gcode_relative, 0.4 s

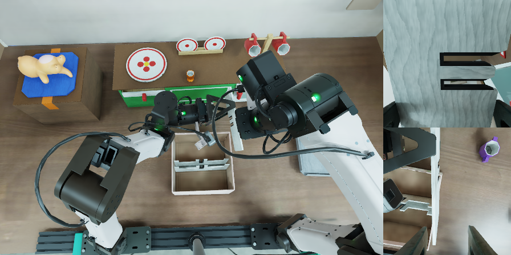R 265 -122 272, 25 3 -97, 16 -99 1, 30. L 345 -84 197, 13 -99 -2, 23 5 -97, 77. Camera 68 28 791, 35 -1 -94, -3 -100 0

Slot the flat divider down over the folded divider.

T1 G91 G1 X0.0 Y0.0 Z0.0 A0.0 B0.0 C0.0 S29.7
T2 G91 G1 X-1.9 Y-4.4 Z-1.2 A0.0 B0.0 C0.0 S70.8
